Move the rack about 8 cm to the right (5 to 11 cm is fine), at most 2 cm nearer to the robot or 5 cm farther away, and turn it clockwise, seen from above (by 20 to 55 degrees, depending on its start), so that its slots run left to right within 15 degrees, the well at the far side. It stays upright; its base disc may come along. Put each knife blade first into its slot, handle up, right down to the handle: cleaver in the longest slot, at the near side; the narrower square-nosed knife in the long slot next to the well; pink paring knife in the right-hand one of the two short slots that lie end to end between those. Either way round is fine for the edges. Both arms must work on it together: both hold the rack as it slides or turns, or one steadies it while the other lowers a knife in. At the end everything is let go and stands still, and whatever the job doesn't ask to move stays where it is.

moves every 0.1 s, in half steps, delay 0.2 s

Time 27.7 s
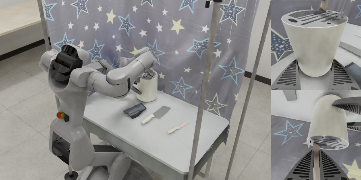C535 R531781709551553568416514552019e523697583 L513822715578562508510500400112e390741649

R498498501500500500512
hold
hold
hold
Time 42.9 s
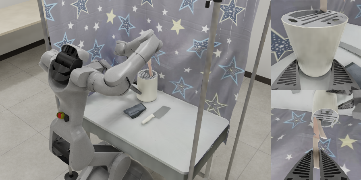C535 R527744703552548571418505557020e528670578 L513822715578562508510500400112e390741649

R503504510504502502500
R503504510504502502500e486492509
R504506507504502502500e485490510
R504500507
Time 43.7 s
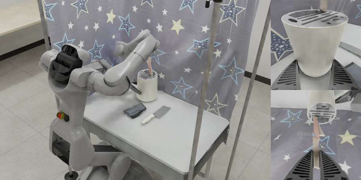C535 R527745707553545572419500559020e525671580 L513822715578562508510500400112e390741649

R503504497e496494501
R504500499e496490501
hold
R504498499
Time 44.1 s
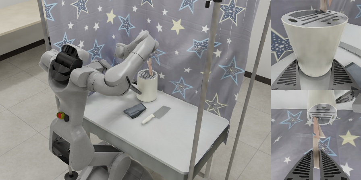C535 R528747707553545572420499560020e525672581 L513822715578562508510500400112e390741649

R506498498
R504498499
hold
hold
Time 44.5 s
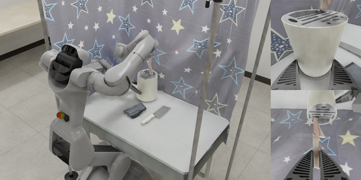C535 R528746707554545572420499560020e525671581 L513822715578562508510500400112e390741649

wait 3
R502502499498492501500
R502504499498484501500
R503506497500490500500
R500508497
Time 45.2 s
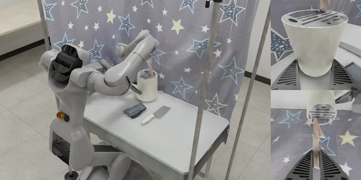C535 R528747706550546574417499556020e526671580 L513822715578562508510500400112e390741649

R497508500
R496512498
R494514499
R496514501
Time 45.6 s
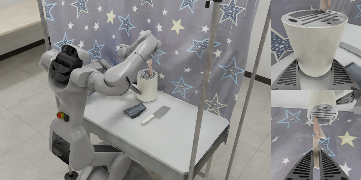C535 R529748706549545574417499556020e528670578 L513822715578562508510500400112e390741649

R496514501
R496514501
R496514501
R497512503
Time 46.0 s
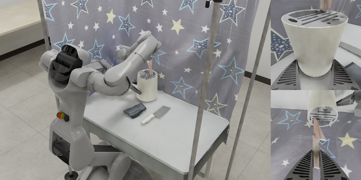C535 R529750706549545574417499556020e528672579 L513822715578562508510500400112e390741649

R497506503
R497504503
R496502501
R496502501
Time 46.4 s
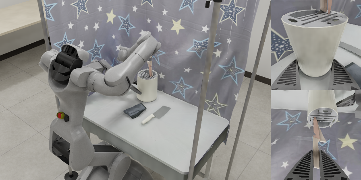C535 R529751706549545574417499556020e527673579 L513822715578562508510500400112e390741649

R496502501
R497502503
hold
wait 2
R500522500 L501500502
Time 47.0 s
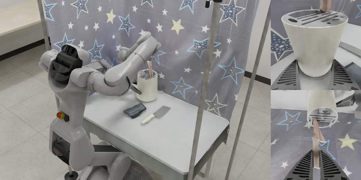C535 R528752706549545575417499555020e527674579 L513822715578562508510500400112e390741649

R500542500
R499562498
R498562501
R497548500
R497538500 L503498500
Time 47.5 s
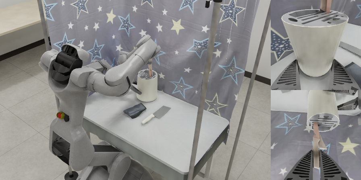C535 R529762706549545575417499555020e527679581 L513822715578562508510500400112e390741649

R500534500
R500532500
R500526500
R500518500
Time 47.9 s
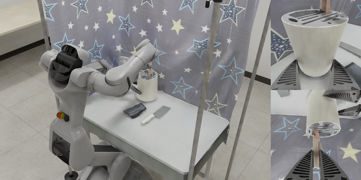C535 R529769706549545575417499555020e526684582 L513822715578562508510500400112e390741649

R500514500
R498514501
R500514500
R500512500
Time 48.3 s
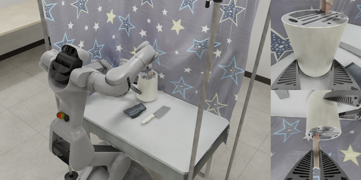C535 R529772706549545575417499555020e526687582 L513822715578562508510500400112e390741649

R501512502
R501512502
R500506500
hold
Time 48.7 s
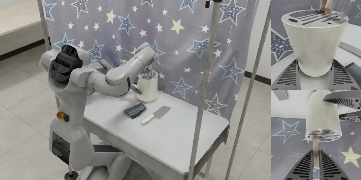C535 R529775706549545575417499555020e525689582 L513822715578562508510500400112e390741649

hold
hold
hold
R500500500500500500521 L500500500500500500514
R500500500500500500521
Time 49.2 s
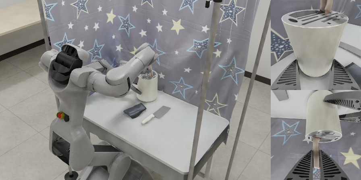C535 R529775706549545575417499555020e525689582 L513822715578562508510500400112e390741649

R500500500500500500513 L500500500498500501496
L500500500498500501494
hold
hold
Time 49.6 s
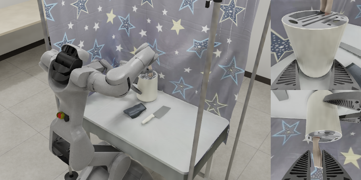C535 R529775706549545575417499555039e525689582 L514822715578562508510500400114e390741649

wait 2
R487488482
R475476461497498500500
R475468451486490499500
R479464453475484498500
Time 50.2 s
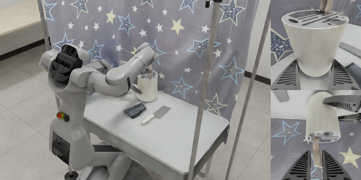C535 R526774702548546574416499555039e526685581 L513822715578562508510500400113e391741649

R483462452470480499500
R486462452470476499500
R489466449472474497513
R491466448473472496513
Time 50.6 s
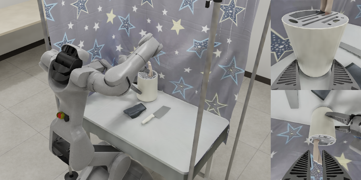C535 R521769692538560570409510541039e531670575 L513822715578562507510500400113e391741649

R492470447473470496507
R498472444475470495500
R502478443479468494500e516450445
R502478446482466494500e518460446
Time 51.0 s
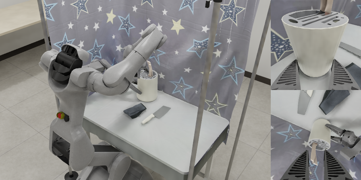C535 R518765682525572564403518517050e534656565 L513822715578562507510500400113e391741649

R506486445484466493500
R506488448485464492500
R506492448485464492500
R509492451487466490500
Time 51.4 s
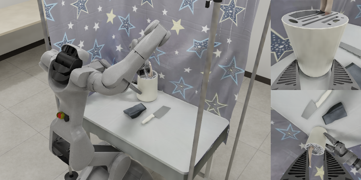C535 R518763671512579561403523489050e536648556 L513822715578562507510500400113e391741649

R510496455488466489500
R510498458490464488500
R511502460491464489500
R509506461491464489500
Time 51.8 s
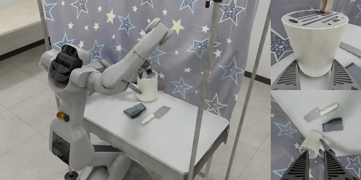C535 R519763662503583556412529461050e537643549 L513822715578562507510500400113e391741649

R510510465491464489500
R508510470494464489500e513506479
R511514475495466488500e515510480
R510520474494466489500
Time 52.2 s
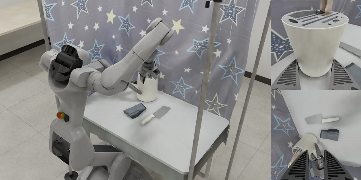C535 R521765655496586550429533437050e538642545 L513822715578562507510500400113e391741649

R507526474494464489500
R509526480495464488500
R510530484497464487500
R511532485497464487500
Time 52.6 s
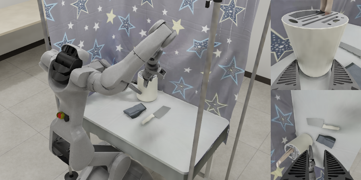C535 R524770650491589545452536420050e540644543 L513822715578562507510500400113e391741649

R508536485495464488500
R508540488496466485500
R509544490497466484500
R508544491496464483500e508526519
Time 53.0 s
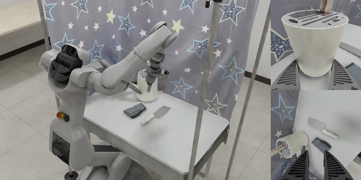C535 R526777647490591540479537410050e541646545 L513822715578562507510500400113e391741649

R509546495496466483500e508530522 L500500500500500500495
R504548499497468484500 L500500500500500500495
R503552500497466481500 L500500500500500500495
R506558501496468480500 L500500500500500500507
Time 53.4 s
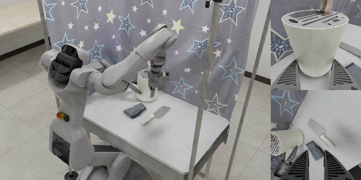C535 R529786645493593536507536407050e541650550 L513822715578562507510500400112e391741649

R504560502496468477500
R503562503496468477500
R504562505497470474500e486532548
R504564507498472473500e478534552
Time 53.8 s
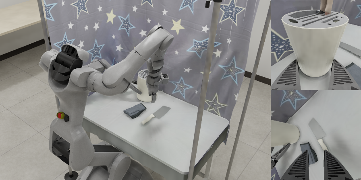C535 R530796646499594533532532411050e539654558 L513822715578562507510500400112e391741649

R496566511498474473500
R492568509498474470500
R495568509500476469500
R492562506500478472500
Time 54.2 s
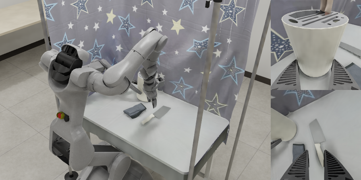C535 R531810648513594533556520420050e533661570 L513822715578562507510500400112e391741649

R491546502499486480500e453530550
R491536502500490484500e456526541
R495530507502490483500
R497528505503492485500
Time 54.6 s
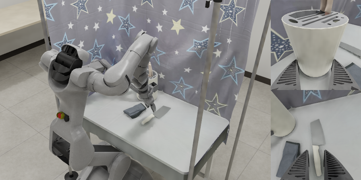C535 R530820649524591535568510427050e525668580 L513822715578562507510500400112e391741649

R498524504503494487500
R500518503501496492500
R500512503502496493500
R501510504502496493500
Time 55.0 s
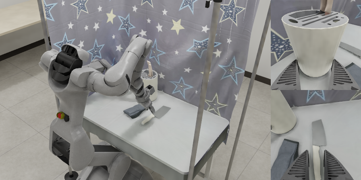C535 R529825649530588537572505431050e520673584 L513822715578562507510500400112e391741649

R500512503501496494500
R500512503501496494500
R501510504501498492500
R500508503501498494500
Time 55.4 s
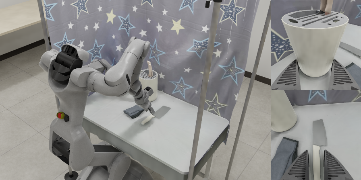C535 R529827650532587538574502433050e518676586 L513822715578562507510500400112e391741649

Re506512498
R503498503e512506495
hold
R495498504
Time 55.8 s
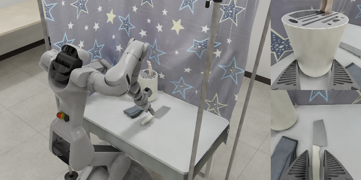C535 R530828650534586539575500434050e517678587 L513822715578562507510500400112e391741649

R495500504
hold
hold
hold
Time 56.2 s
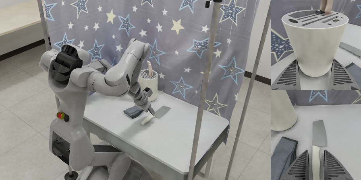C535 R529829650534586539575500434050e518678586 L513822715578562507510500400112e391741649

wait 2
R500510500
R500522500
R502526499
R505524496500500497500
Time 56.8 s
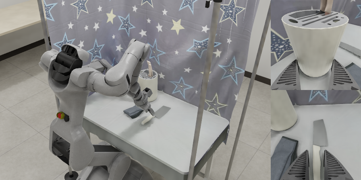C535 R529830650534586539575501434050e517680587 L513822715578562507510500400112e391741649

R503516497
R503512497
R507512499
R509512498
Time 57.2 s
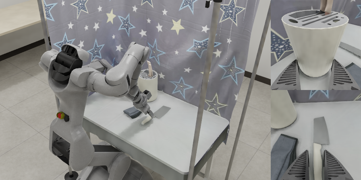C535 R528834650534585539575501433050e517684587 L513822715578562507510500400112e391741649

R506510498
R506510498
R507510499
R507508499
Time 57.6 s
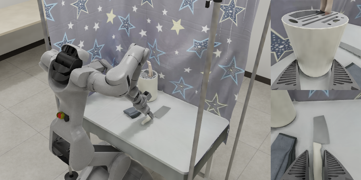C535 R528836650534585539575500433050e517686587 L513822715578562507510500400112e391741649

R506504501502500499492
R506502501502500499492
R504502499499498498484
R506500498499498498484
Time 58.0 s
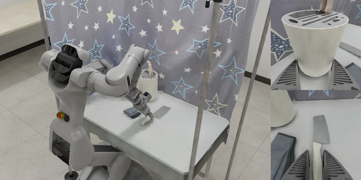C535 R528837650535585539574501433042e517687587 L513822715578562507510500400112e391741649

R506500498500500500484
R503500500500500500484
R503500500500500500485
R502500499500500500492
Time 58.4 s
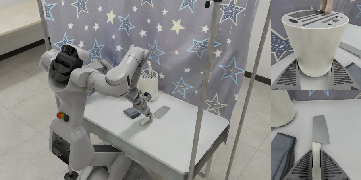C535 R529837650535585539575500433025e517687587 L513822715578562507510500400112e391741649

R502500499500500500492
R500500500500500500492
hold
hold
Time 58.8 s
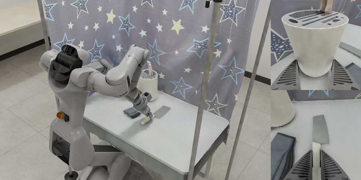C535 R529837650535585539575500433025e517687587 L513822715578562507510500400112e391741649

hold
R500480500
R500460500
R499446506501508510490
R501442504502516522490
R504434507505522527490
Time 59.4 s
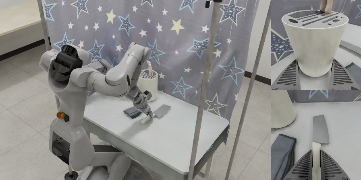C535 R529832650533586538574501433025e519681585 L513822715578562507510500400112e391741649

R504430507504524530490
R502428509506526532490
R501428510506526532490
R496428511507526530490e533446449
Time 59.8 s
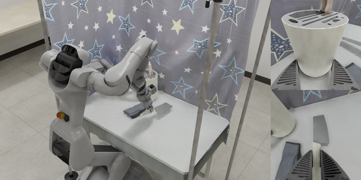C535 R529819650521591536560517422025e528669577 L513822715578562507510500400112e391741649

R495430512510526531490e530454449
R492430512509526529490
R491430510509528529490
R489430512510528528490
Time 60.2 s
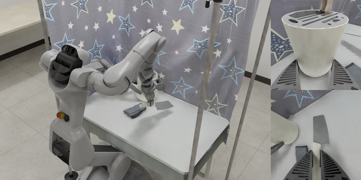C535 R529807651508592538539532414025e535661567 L513822715578562507510500400112e391741649

R489432512510528528490
R486432514509528526490
R486432514509530526490
R486434514510530525490
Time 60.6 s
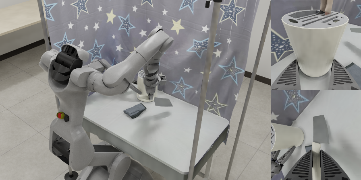C535 R527794652499591542514542410025e541656556 L513822715578562507510500400112e391741649

R486434517510530525490
R488434520509530524490
R488436520511530522490
R487438519509532521490
